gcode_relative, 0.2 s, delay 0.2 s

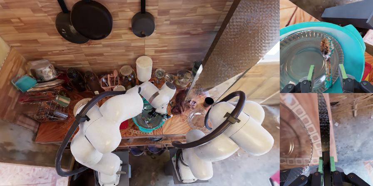R 242 -602 74, -4 -2 -100, -12 -99 3, 15. L 284 -55 172, -22 30 -93, -53 76 37, 49. Camera -91 28 1210, 49 0 -87, -5 -100 -2

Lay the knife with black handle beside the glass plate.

T1 G91 G1 X0.0 Y-1.2 Z-9.6 A-0.2 B0.0 C0.1 S0.0
T2 G91 G1 X0.0 Y0.0 Z0.0 A0.0 B0.0 C0.0 S49.3
